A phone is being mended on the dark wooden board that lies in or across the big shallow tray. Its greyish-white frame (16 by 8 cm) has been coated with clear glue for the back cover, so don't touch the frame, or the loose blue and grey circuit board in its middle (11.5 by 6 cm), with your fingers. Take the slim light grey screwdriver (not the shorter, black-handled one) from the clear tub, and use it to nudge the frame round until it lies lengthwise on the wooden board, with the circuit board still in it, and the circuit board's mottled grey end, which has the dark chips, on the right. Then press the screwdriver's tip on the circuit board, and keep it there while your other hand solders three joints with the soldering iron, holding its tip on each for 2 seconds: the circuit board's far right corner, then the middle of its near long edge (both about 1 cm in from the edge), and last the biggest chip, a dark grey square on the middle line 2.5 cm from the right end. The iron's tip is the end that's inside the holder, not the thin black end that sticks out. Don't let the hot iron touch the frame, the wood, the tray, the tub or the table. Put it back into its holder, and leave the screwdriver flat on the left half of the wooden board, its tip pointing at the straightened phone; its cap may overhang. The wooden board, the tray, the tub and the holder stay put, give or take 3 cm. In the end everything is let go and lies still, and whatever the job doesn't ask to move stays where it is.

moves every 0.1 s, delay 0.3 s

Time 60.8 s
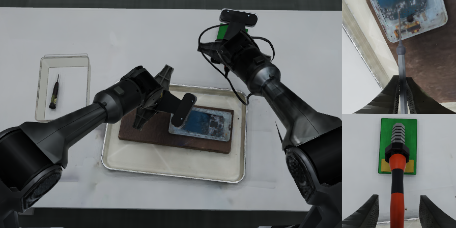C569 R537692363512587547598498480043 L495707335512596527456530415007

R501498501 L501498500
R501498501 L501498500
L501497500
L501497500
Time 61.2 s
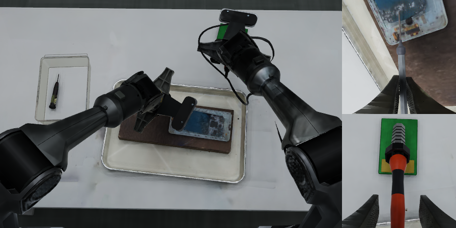C569 R537692364512587548598498480043 L495709335513595529456531416007

hold
hold
hold
hold
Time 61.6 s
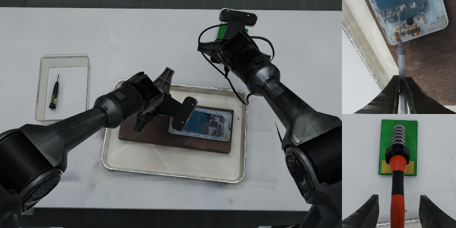C569 R537692364512587548598498480043 L495708335513595530456532416007

R500503502498500501500 L501502500
R500506504497500501500 L502504501
R500513509495500502500 L504507501
R503520512492500502500 L504510501
R504518509493501501500 L504510501
R505517506494501500500 L502509501
R504515504495501500500 L501508501
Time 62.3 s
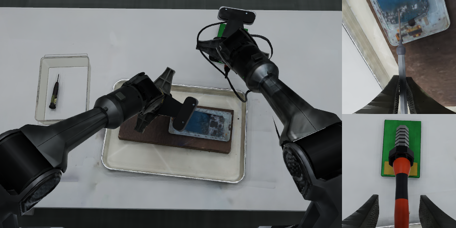C569 R536693366510588547598499481043 L496708335513594530456533416007

R504515505495501500500 L501507501
R504512503496501501500 L500507501
R504510502497501501500 L500506500
R504510501 L500506500
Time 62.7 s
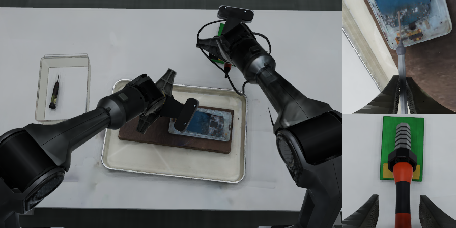C569 R536698369510590543598498481043 L497710335514594530456533416007

R503510503 L499506500
R502510504 L499507500
R502509504 L500505500
R502508504 L500503500
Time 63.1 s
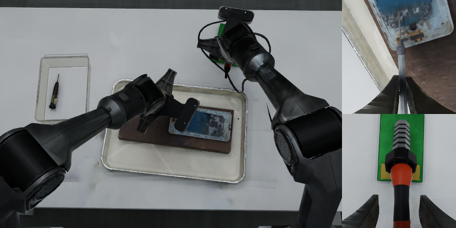C569 R537701370510591541598498480043 L497710335514594530456533416007

R502505504 L499502500
R502503503 L499502500
R502502502 L499502500
R502501502 L499502500
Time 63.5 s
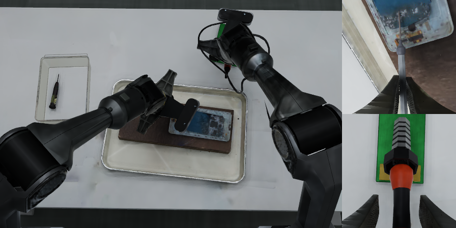C569 R537703370510591540598498481043 L497711335513594530456533416007

R502501502
R501501502
hold
hold
hold
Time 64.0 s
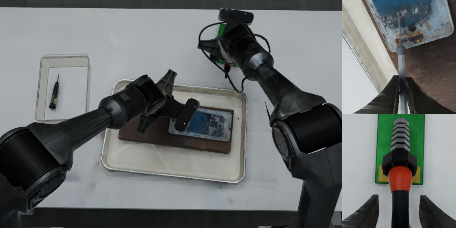C569 R538704371510591540598498480043 L497711335514594530456533416007

hold
hold
R501500499500500499460
R501501499500500499460
R501500499500500500471
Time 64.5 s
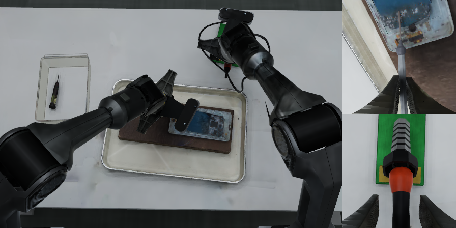C569 R537704371509591540598499480043 L497711335514594530456533416007

R500500499500500500481
R500500499500500499481
R500500499500500500481
R499499496
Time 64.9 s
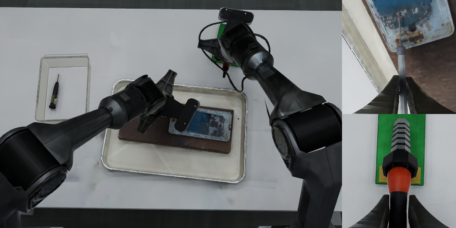C569 R538704371509591540598499480020 L497711335514594530456533416007

R499497492
R496493482
R493488474
R492484465
R490481461 L500501500
R493483469
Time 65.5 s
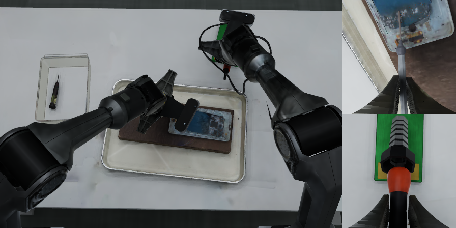C569 R538703368509591540598499480020 L497711335514594530456533416007

R496483467499499499490
R498483463498497498490
R499486469498497498490
R508489470497492497490
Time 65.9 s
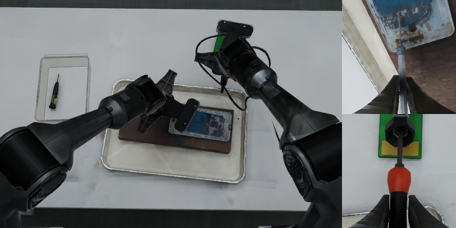C569 R535698358509591540598499481020 L497711335514594530456533416007

R516491469496487496490
R524493467495481495490
R530494469494479495490
R530495471494478496490
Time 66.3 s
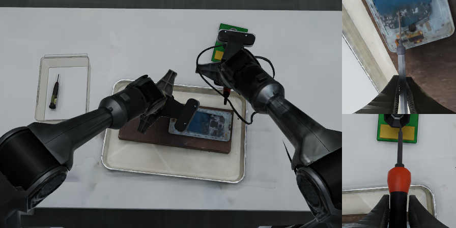C569 R536694348508592539599497486020 L497711335514594530456533416007

R528495471495477497490
R524496472495476497490
R522497472495476497490 L500501500
R517497472496476497490
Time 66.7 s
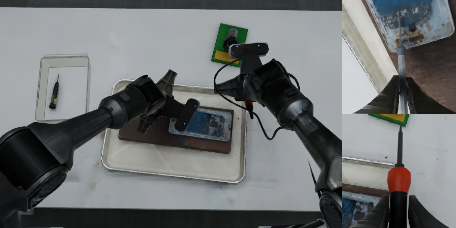C569 R545692339505594535599492509019 L497711335514594530456533416007

R513498472496476498490
R507499473497475499490
R503499474497475499490
R498500474498475500490
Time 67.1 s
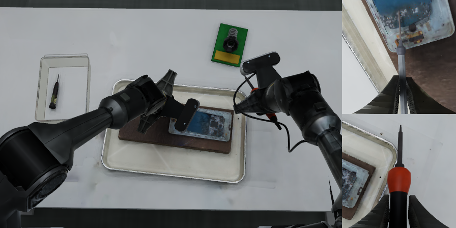C569 R553691330500595531593489535019 L497712335514594530457533416007

R494501474499476500490
R489502475500476500490
R486503476501477500490
R486507480500481501490
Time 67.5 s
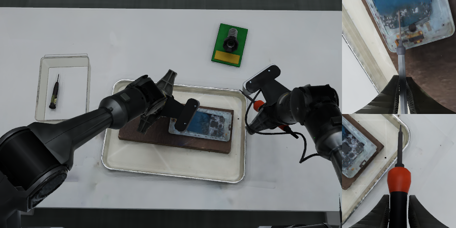C569 R554691322493596528580488559019 L497712335514594530457533416007

R487511485500485501490
R490509491500490501490
R493509496501495501490
R495508499502498502490
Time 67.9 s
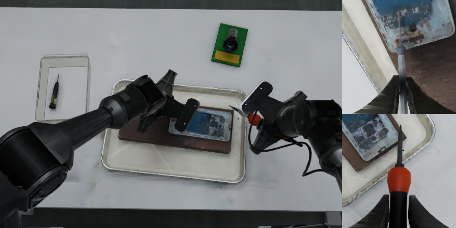C569 R552693315487596526564488576019 L497712335514594530457533416007

R496509500
R496509500
R496509500
R496510500
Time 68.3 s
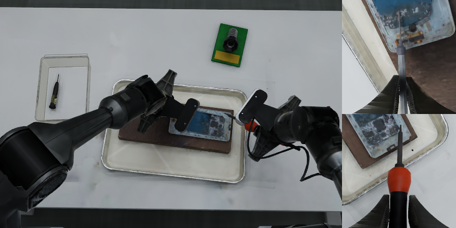C569 R551696313485596525559488580019 L497712335514594530457533416007

R497510500
R497508500
R497505500
R497503499
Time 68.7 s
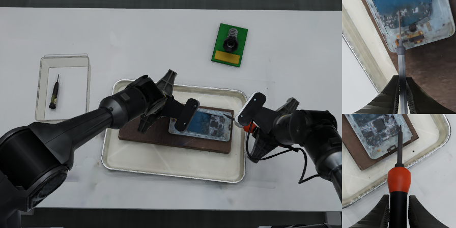C569 R550698314485595526559487580019 L497712335514594530457533416007

R497502499
R497502499
R497502499
R498501500
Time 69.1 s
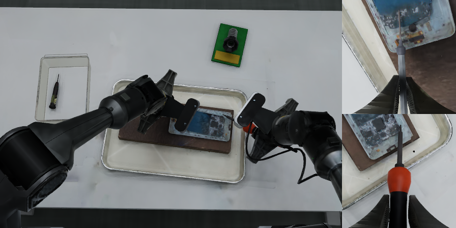C569 R550700314485595527559487580019 L497712335514594530457533416007

hold
hold
hold
hold
